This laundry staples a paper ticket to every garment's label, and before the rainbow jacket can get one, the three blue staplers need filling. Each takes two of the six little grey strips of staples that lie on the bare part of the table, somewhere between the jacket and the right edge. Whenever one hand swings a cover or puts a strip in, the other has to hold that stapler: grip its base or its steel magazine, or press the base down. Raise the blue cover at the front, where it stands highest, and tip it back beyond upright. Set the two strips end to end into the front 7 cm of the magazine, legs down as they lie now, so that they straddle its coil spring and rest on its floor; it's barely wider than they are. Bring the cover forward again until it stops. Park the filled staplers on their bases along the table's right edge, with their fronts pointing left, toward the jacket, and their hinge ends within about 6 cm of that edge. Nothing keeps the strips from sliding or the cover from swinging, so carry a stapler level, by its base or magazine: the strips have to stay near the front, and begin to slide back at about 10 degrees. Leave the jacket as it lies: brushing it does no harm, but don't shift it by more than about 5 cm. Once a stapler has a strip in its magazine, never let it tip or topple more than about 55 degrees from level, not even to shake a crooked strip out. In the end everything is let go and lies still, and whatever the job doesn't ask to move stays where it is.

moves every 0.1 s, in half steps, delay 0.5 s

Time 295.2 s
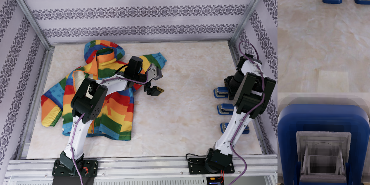C561 R619741382499600497502497400056 L531722386592539501502498400084

R501494502
R501494502
R501494502
R501494502
R501494502
R501494502
R501494502
R501494502
R501494502
R501494502
R501498502 L500480500
R501500502 L500460500
L500438500
L498422499
R501500502500500500519 L497410497
R501500502500500500519 L496400495
R501470502500500500514 L496406495507500496500
R501442502 L496420493509500493500
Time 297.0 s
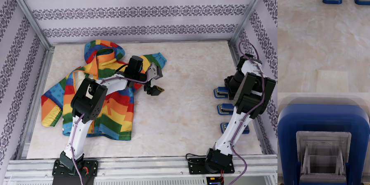C561 R619741382499600497502497400056 L531720387592540501502497400084

R500436500 L494438493507500494500
R486428494 L496450493505500496500
R472436483493500504500 L496452493505500496500
R463446481489500505500 L496452495507502496500
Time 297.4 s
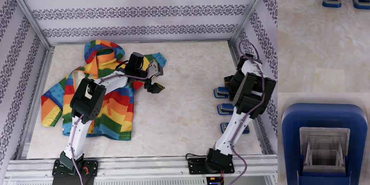C561 R619740383500600498502498400073 L531715387591541500502495400084

R463454481489502505500 L497452497509502495500
R467468487489500505500 L498462499507500496500
R467476487489500505500 L499480498
R471480487491502505500
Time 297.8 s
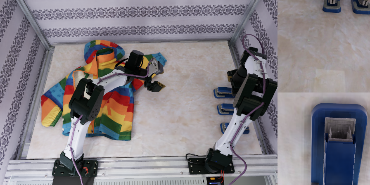C561 R620728385502600503502503400073 L531713387591541500502494400084

R472480489491502505500 L500508500
R473480493492502502500 L500510500
R474480495494500502500 L500510500
R475484493492500502500 L500510500
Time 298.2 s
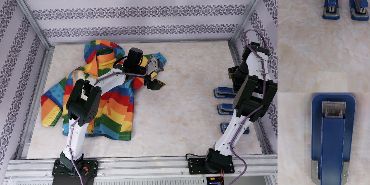C561 R618721384501600502502502400073 L531706386592539501502498400084

R477484492492500502500 L500510500
R479486493492502502500 L500510500
R481492493492502502500 L500510500
R483496492492502502500 L500510500
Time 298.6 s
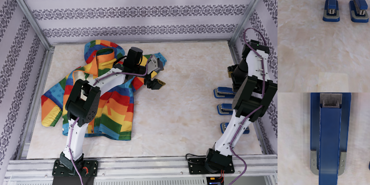C561 R616718384501600501502501400073 L531706386592539501502498400084

R486500494492500502500 L500508500
R486500494494500502500 L500508500
R486500496 L500508500
R486500496 L500508500
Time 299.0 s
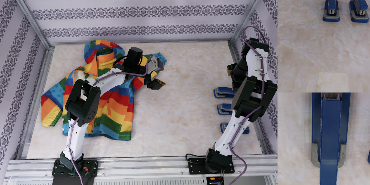C561 R615716384501600501502501400073 L531706386592539501502498400084

R488502495 L500508500
R493502498 L500508500
R499504496 L500508500
L500506500
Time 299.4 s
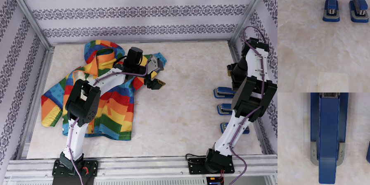C561 R614716384500600500502500400073 L531706386592539501502498400084

R502506499 L500506500
R502506499 L500506500
R502504499 L500506500
R502504499 L500504500
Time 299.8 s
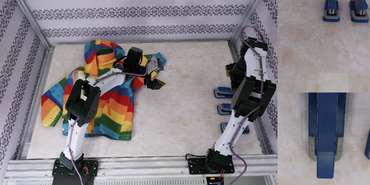C561 R613715383500600499502499400073 L531706386592539501502498400084

R502504499 L501504502
R500504500 L501504502
R500504500 L501504502
R500504500 L500504500
R501504502 L500504500
R501504502 L501504502
R500504500 L500504500
R500504500
R500504500
R500504500
R500504500
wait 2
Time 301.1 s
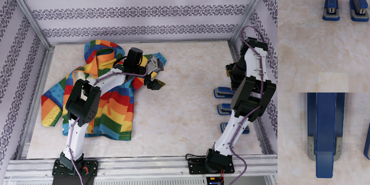C561 R613715383500600498502498400073 L531707386592539501502498400084

hold
hold
hold
hold
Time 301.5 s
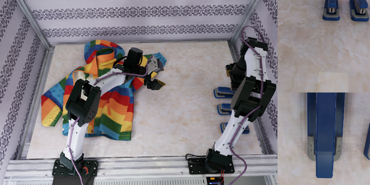C561 R613715383500600498502498400073 L531707386592539501502498400084

hold
hold
hold
hold
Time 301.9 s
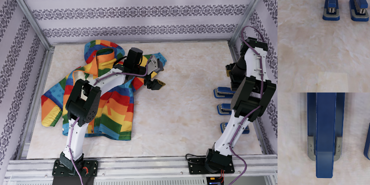C561 R613715383500600498502498400073 L531707386592539501502498400084

done
